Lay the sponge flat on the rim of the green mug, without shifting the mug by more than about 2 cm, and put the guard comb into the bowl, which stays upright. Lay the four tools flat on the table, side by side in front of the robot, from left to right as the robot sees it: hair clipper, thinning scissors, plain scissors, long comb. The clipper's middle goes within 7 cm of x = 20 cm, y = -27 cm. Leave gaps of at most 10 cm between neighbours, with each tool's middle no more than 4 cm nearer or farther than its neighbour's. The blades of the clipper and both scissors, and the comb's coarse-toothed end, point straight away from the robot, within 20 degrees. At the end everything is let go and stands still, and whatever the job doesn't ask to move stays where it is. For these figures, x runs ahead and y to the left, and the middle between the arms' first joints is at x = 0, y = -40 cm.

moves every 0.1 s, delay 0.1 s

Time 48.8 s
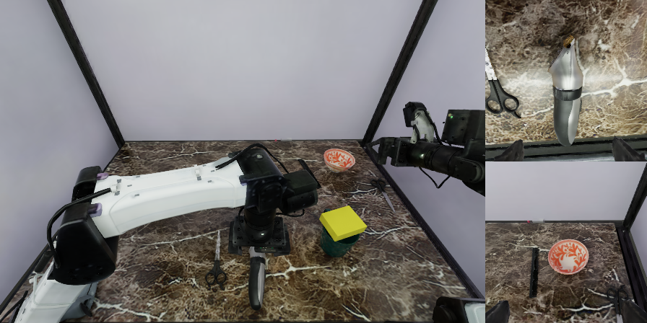C540 R599588369489544589599508508091 L508621310502600501600498494073

L500498500
L500498501
L500498502
L501498502
L501498501
hold
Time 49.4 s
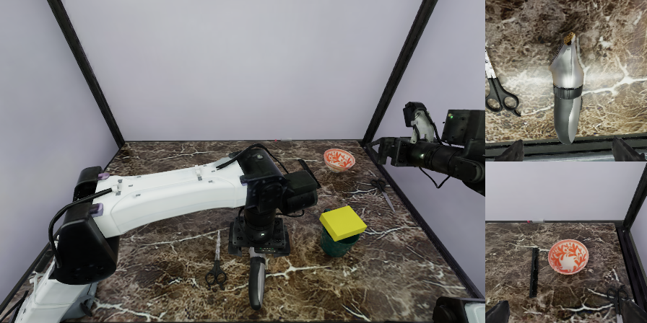C540 R599588369489544589599508508091 L508621310502600500600498494073

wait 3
L500511498500500502500
L500521496499500503500
L500533495499500503500
L500542495499500504500
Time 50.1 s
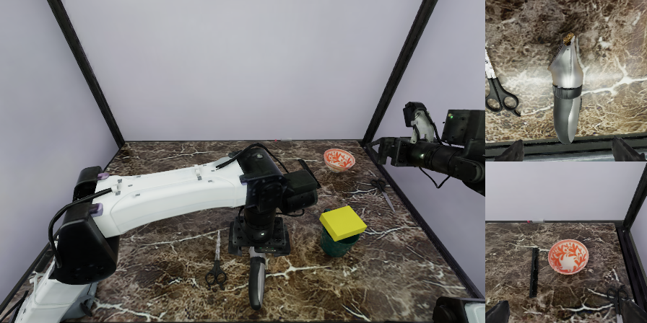C540 R599588369489544589599508508091 L507622309501600500600499494073

L503535497
L508529499
L508525499
L506522498
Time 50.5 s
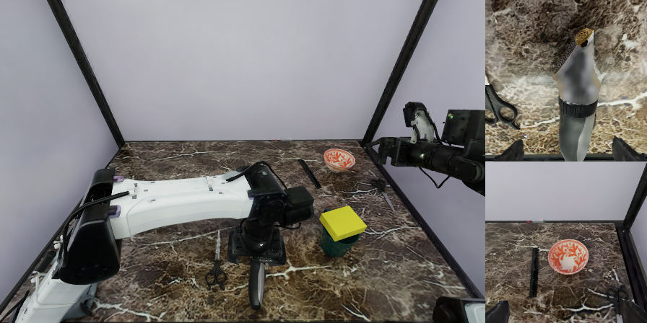C540 R599588369489544589599508508091 L506631309497600498600503494073

L505521498
L506518499
L505516499
L504516498
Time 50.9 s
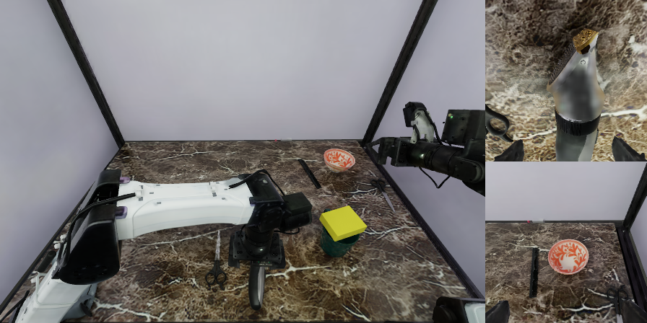C540 R599588369489544589599508508091 L507635309497600498600503494073

L504517498
L502516498
L503515498
L502515498
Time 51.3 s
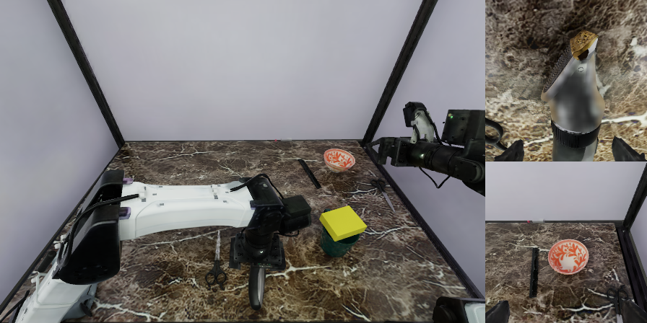C540 R599588369489544589599508508091 L507638309498600499600502494073

L502515498
L501515497
L501514497
L501511497
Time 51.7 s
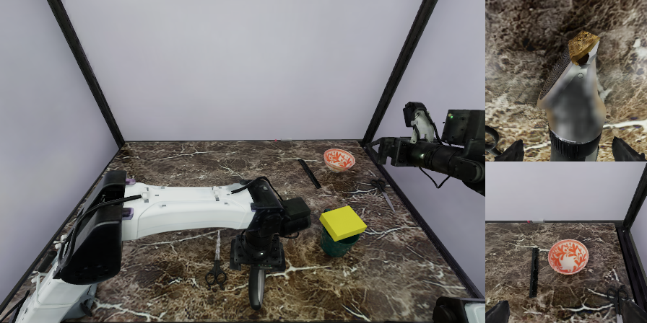C540 R599588369489544589599508508091 L507639309498600499600501494073

L501510497
L501509497
L500509497
L500508497
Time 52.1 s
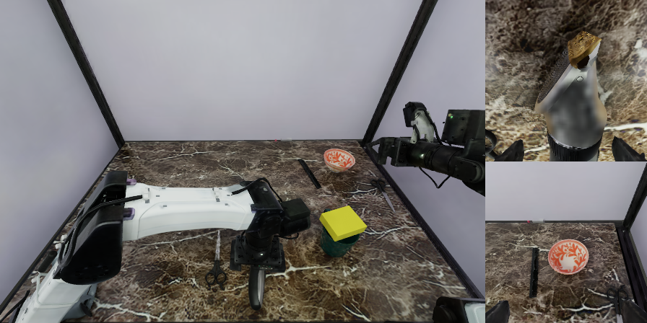C540 R599588369489544589599508508091 L507640309499600499600501494073

L501505498
L502502499
hold
hold
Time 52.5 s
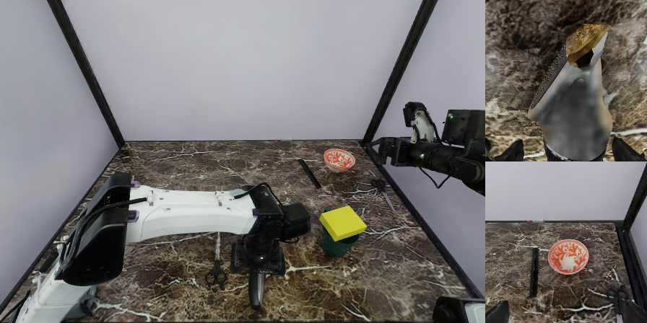C540 R599588369489544589599508508091 L507642308498600499600502494073

hold
hold
hold
hold
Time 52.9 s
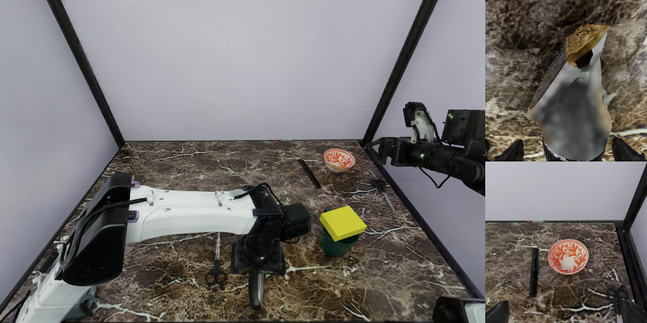C540 R599588369489544589599508508091 L508642308498600499600502494073

L500499501500500500460
L500499501500500499460
L500499501500500499466
L500499500500500500484
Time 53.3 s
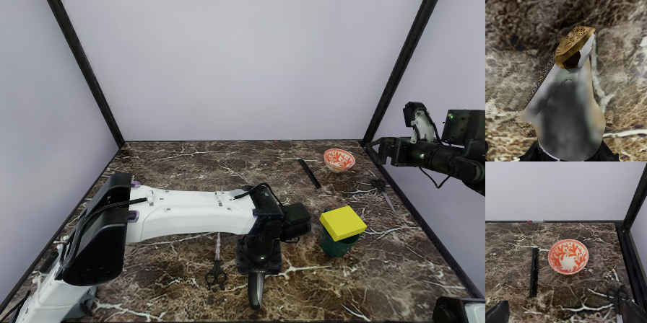C540 R599588369489544589599508508091 L508642308499600499600501494042

L499499500500500500485
L499499500500500500485
L500491500
L499483500
L495469502
L490455503
L478452506
